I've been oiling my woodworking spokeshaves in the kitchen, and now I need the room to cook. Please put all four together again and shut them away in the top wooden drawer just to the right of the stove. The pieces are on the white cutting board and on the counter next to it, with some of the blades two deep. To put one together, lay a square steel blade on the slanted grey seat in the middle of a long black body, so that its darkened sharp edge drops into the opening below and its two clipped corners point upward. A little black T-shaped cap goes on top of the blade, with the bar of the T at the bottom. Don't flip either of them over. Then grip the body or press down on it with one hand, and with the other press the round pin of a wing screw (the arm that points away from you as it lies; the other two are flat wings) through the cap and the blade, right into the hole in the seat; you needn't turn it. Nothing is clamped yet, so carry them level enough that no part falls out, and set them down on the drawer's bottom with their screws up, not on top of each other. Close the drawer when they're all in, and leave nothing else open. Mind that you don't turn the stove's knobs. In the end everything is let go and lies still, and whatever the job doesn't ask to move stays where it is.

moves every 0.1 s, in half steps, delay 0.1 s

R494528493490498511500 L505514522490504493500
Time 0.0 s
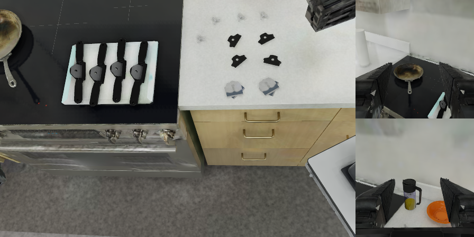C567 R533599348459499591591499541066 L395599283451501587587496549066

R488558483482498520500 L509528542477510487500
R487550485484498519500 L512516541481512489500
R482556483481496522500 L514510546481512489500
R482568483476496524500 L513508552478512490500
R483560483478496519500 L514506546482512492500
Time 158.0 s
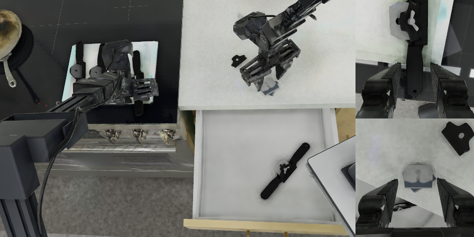C567 R523710349499600498587502549057 L438707344497596526599500510041

hold
hold
hold
R501510498499502502494 L500500500500500500471
R500520500499504502494 L501500498499500502471
R502522501 L500500500500500500483
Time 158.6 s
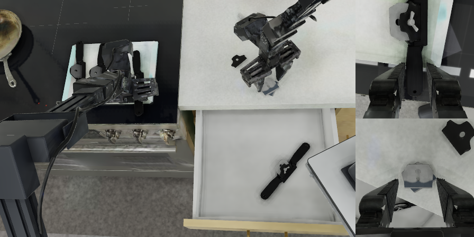C567 R524712348498600498587502549052 L438707344497596526600500510024

R501518503 L500498500500500500489
R499510506 L500498500500500500489
R497510507 L500500500500500500489
R497508507
R497508507
R497508507502500501488 L500480500
R497508507502500501488 L500458500
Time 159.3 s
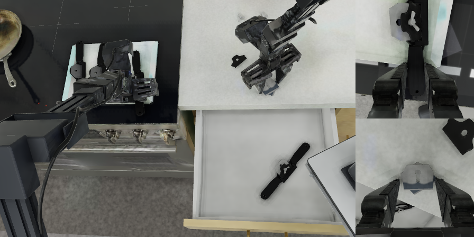C567 R524713348498600498588503548048 L438707343497597526600500510024

R495508506501498503492 L500440500
R496508505501498503493 L502432505
R496508505500498500495 L501438507
R496508505 L501456507
R494508504 L501470503
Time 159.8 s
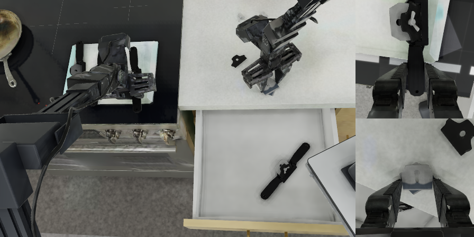C567 R524713348498600497588503548044 L438700343497597524600501510024

R494498504502498501506 L502476505
R496490505 L503478503
R497486503 L502476505
R497480503 L502476505
R496476505 L500482504
R493472506 L501490503
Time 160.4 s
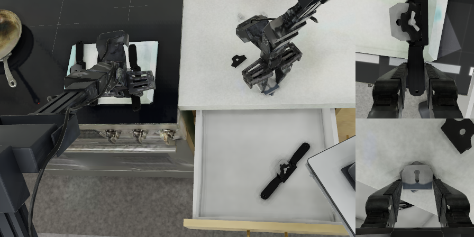C567 R525712348499600497588503548044 L438697343497597526599500510024

R493472506 L499496502
R494476508
R495482506
R493486506
R495488506
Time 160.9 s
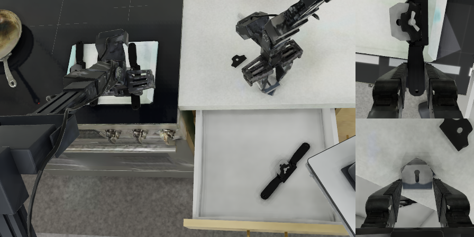C567 R524709348499600497587503548044 L438697344497597526600500510024

R493490506
R495490506
R496492505
R497494503
hold
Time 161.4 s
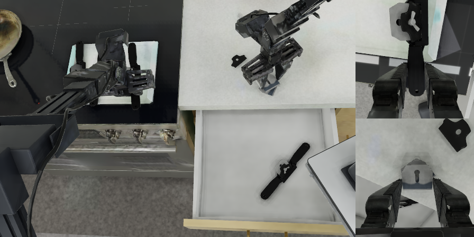C567 R524708349498600498587503548044 L438697344497597526600500510024

hold
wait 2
L514500474500504500490
L527500446500508500490
L539500430502512501490
L533500449500510500490
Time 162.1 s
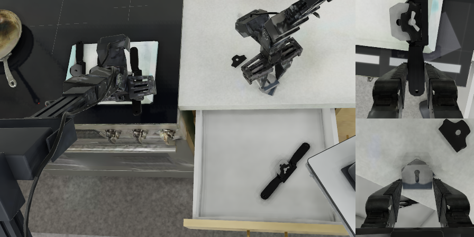C567 R524708349498600498587503548044 L441697337498596526600500506024

L532502444500510500490
L529502437500510500490
L538506423499512502490
L531506444497510501490
L531506444497510501490
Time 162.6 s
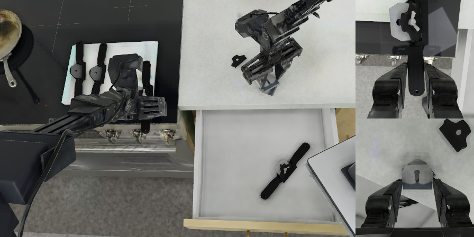C567 R524708349498600498587503549044 L448696324500596527600501499024

L529508432498510499490
L535508419498512499490
L529508443500510500490
L532510444499512502490
L540512437497514501490
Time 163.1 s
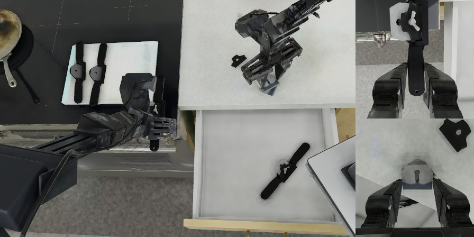C567 R524708349498600498587503549044 L454695313502596528600501492024

L550512426495518502490
L537512444497514501490
L544514457497516501490
L554516459497518501490
L572518454495524502490
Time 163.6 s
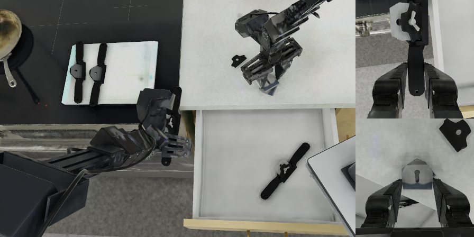C567 R524708349498600498587503549044 L464695304505596528598501481024

L553520463495518502490
L551524471495516502490
L557528478494518504490
L575530482494524504490
L559526483495518502490
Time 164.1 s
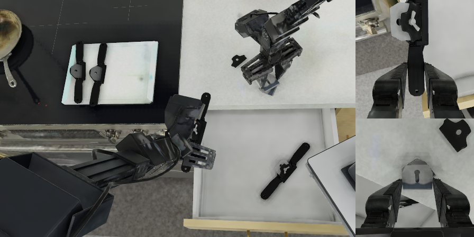C567 R524708349498600498587503549044 L479696300509596527594501466024

L557526487495516502490
L561530488496518505490
L577532487496522505490
L558528485497516503490
L555534486495516502490
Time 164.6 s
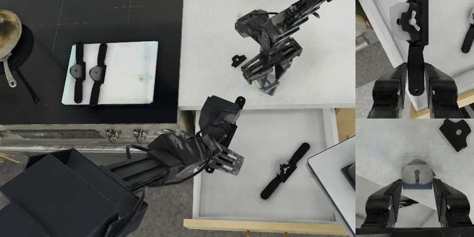C567 R524708349498600498587503549044 L494697298513596526588501452024

L558540489494518504490
L573544490496520505490
L554536488497514503490
L535556487497508503490
L519580491497504503490
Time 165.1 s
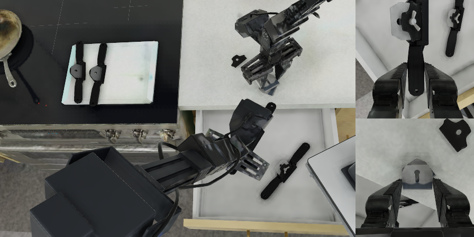C567 R524708349498600498587503549044 L506702297516596524582501443024

L520596494
L515572492
L513572491
L514584493
L513600491
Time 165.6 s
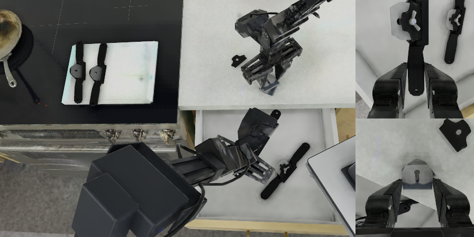C567 R524708349498600498587503549044 L509716298515596524582501443024

L507578490
L519572493497506503490
L531576499
L538582500
L525566494
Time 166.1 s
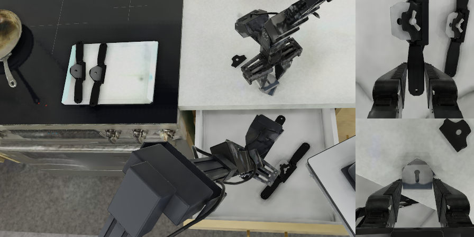C567 R524708349498600498587503549044 L515730299516596523581500442024

L513562491
L506562492
L502564490
L502558490
L502550490
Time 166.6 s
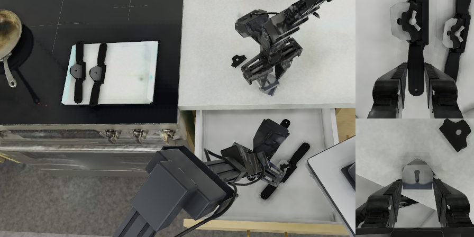C567 R524708349498600498587503549044 L518739300516596523581501441024

L499542488
L497538488
L495536487
L495536487
L495536487
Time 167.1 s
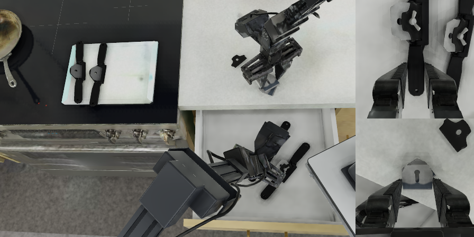C567 R524708349498600498587503549044 L519743300516596523581501441024

L495536487
L493530486
L493524486
L494520489
L494520489
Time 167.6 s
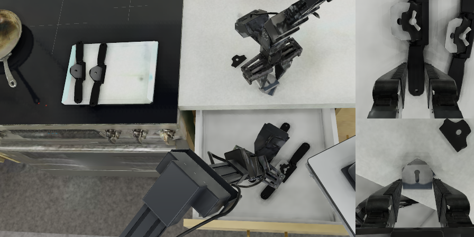C567 R524708349498600498587503549044 L519745300516596523581501441024

L492522488
L496516489
L497508492
L498506495
L498506495
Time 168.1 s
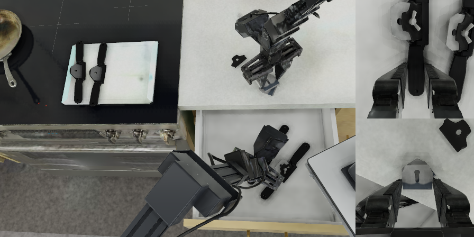C567 R524708349498600498587503549044 L518747299515596522581501441024

L499504497
L499504497
L498504495
L498504495
L497504497
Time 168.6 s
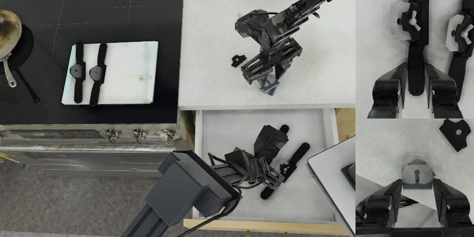C567 R524708349498600498587503549044 L519748299515596522581501441023

L497504497
L497504497
L495502496
L495502496
L497502497500500500514
L495502496499500502511
L499500497500498500507
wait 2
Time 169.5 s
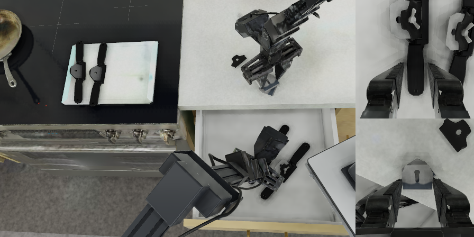C567 R524708349498600498587503549044 L519748299515596522581501442033

hold
hold
hold
L500470500
L500442500
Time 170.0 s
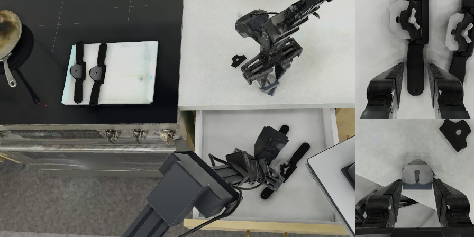C567 R524708349498600498587503549044 L518748298515597522581501442033

L481404509
L464376521
L455360525
L450358527503496497500
L454358527503494497500
